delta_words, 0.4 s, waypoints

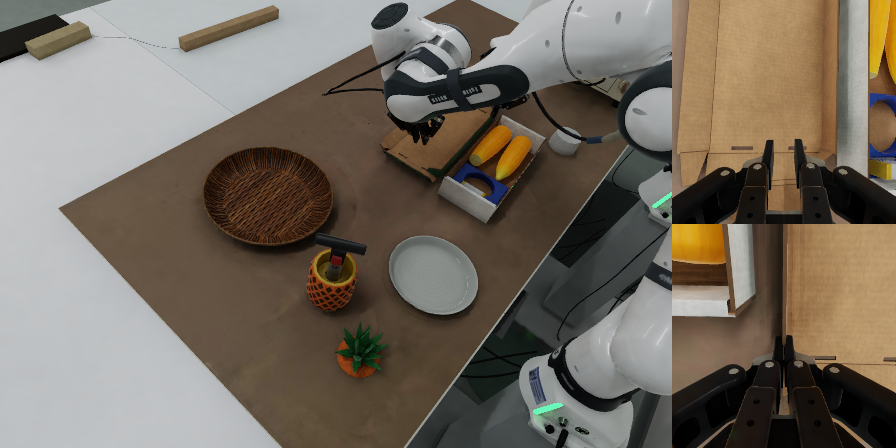R 548 732 1004, -1 100 -6, -80 3 60, 4. L 296 683 805, 44 89 14, 78 -30 -55, 21. Camera 761, 11 79 61, 99 -13 0

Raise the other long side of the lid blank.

R left 6 down 21 near 1 tipleft 1 close 4 L left 52 down 22 away 79 tipaway 4 ccw 1 tipright 10 open 17
